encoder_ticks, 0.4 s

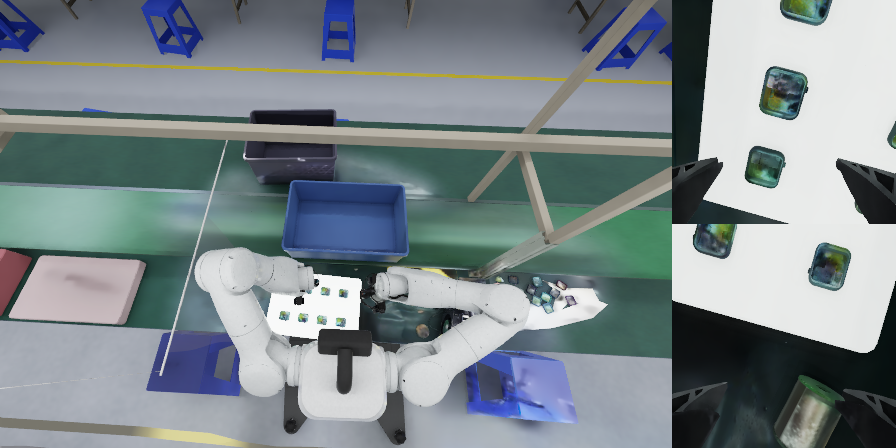R joints 25 -35 -44 -135 47 46 32, 249 -122 123, -1 17 -99, 98 18 2, 78. L joints -49 -73 74 -133 -99 32 3, 272 193 106, 7 14 -99, -98 -17 -10, 78. Camera 37 17 1267, 42 2 -91, 5 -100 0
2335,1650,1546,507,2580,2567,2409,78,1489,1214,2890,535,920,2408,2085,78

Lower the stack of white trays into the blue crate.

2353,1640,1526,507,2600,2555,2394,78,1411,1342,3149,468,1244,2250,2078,79
